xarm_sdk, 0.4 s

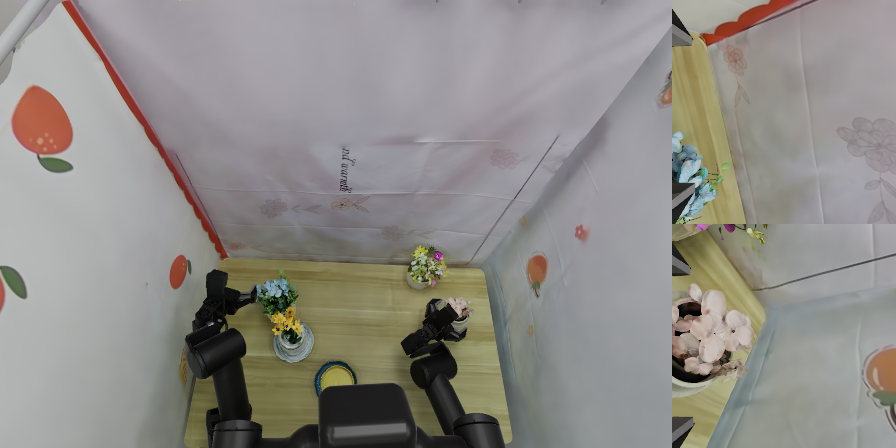R 398 -357 103, 51 -74 -43, -82 -57 0, 106. L 465 331 247, 80 -21 -56, -27 -96 -1, 107. Camera 59 47 1329, 49 -1 -87, -1 -100 1
right.set_servo_cartesian([398.0, -357.3, 103.1, -179.7, -64.4, -55.8])
right.set_gripper_position(847)
left.set_servo_cartesian([464.9, 330.5, 247.2, -178.6, -55.9, -16.6])
left.set_gripper_position(850)

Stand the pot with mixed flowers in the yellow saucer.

right.set_servo_cartesian([383.2, -306.1, 110.3, -179.9, -65.6, -51.7])
right.set_gripper_position(850)
